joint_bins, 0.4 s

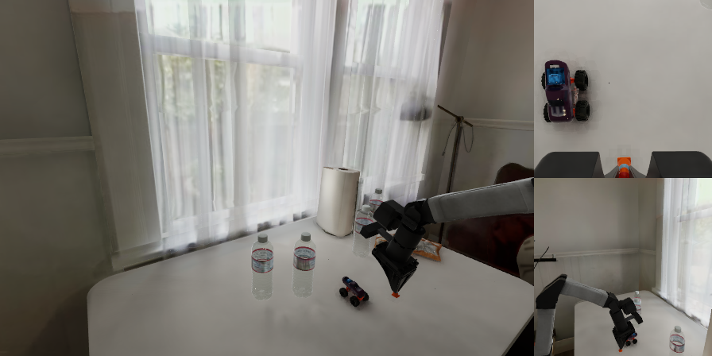R joints -3 102 74 -43 2 0, 352 -25 61, 30 -5 -95, -7 -100 3, 10. Camera 65 620 551, 79 -55 -28, -57 -82 1

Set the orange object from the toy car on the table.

129 135 111 154 129 129 0
